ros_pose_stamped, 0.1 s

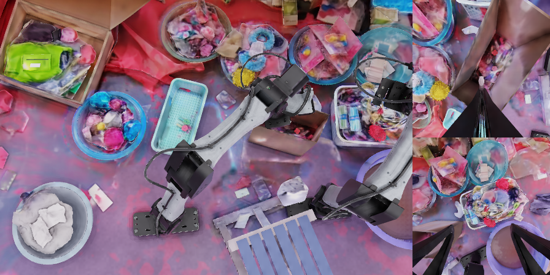R 233 -399 304, 42 -18 -89, -43 -90 -2, 98. L 260 -112 196, 16 -30 -94, -99 -7 -15, 5. Camera -104 140 1178, 30 -4 -95, -9 -100 1
right_pose: {position: {x: 0.2332, y: -0.3987, z: 0.3044}, orientation: {x: 0.948, y: -0.216, z: 0.231, w: 0.042}}
right_gripper: {position: 0.0982}
left_pose: {position: {x: 0.2604, y: -0.1116, z: 0.1964}, orientation: {x: 0.713, y: -0.679, z: 0.167, w: 0.055}}
left_gripper: {position: 0.0048}

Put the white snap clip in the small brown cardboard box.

right_pose: {position: {x: 0.2334, y: -0.3984, z: 0.3047}, orientation: {x: 0.948, y: -0.215, z: 0.231, w: 0.042}}
left_pose: {position: {x: 0.2609, y: -0.1194, z: 0.2103}, orientation: {x: 0.713, y: -0.673, z: 0.189, w: 0.053}}
left_gripper: {position: 0.0000}
